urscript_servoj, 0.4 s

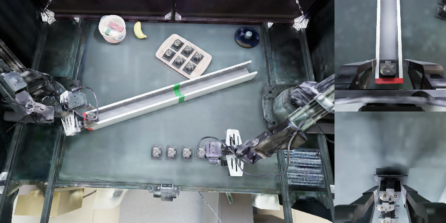R joints 41 1 41 -22 34 59, -192 -183 41, -1 32 -95, -100 0 1, 31. L joints -57 -33 69 44 52 -105, -70 284 83, 18 -54 -82, -94 -34 2, 54. Camera -270 -1 813, 30 2 -96, 4 -100 -1
servoj([0.7173, 0.0258, 0.7192, -0.3921, 0.5922, 1.0228]) # right
rq_move(127) # right
servoj([-0.9925, -0.5687, 1.2123, 0.7647, 0.9136, -1.8384]) # left
rq_move(33) # left

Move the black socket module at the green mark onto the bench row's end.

servoj([0.7153, 0.0344, 0.7348, -0.4019, 0.5849, 1.0206]) # right
rq_move(168) # right
servoj([-1.0950, -0.5730, 1.2180, 0.7327, 0.9861, -1.8996]) # left
rq_move(27) # left
